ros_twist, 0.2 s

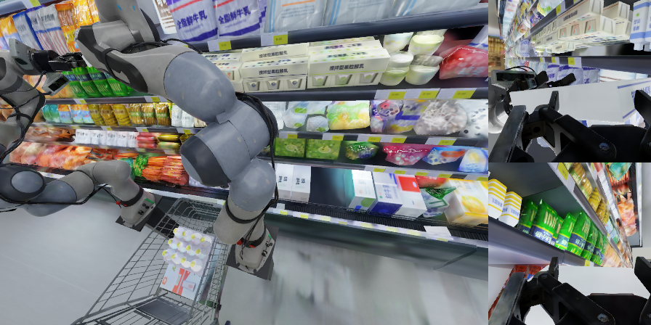R 310 160 241, 32 76 -57, -93 35 -6, 88. L 276 299 251, 52 -83 -22, 84 54 -9, 88. Camera -230 -561 442, 55 34 -76, 33 -93 -18

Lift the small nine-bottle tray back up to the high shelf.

right_twist: {linear: {x: 0.090, y: 0.001, z: -0.023}, angular: {x: -0.03, y: 0.02, z: -0.02}}
right_gripper: {position: 0.088}
left_twist: {linear: {x: 0.095, y: -0.002, z: -0.023}, angular: {x: 0.00, y: 0.06, z: -0.01}}
left_gripper: {position: 0.088}
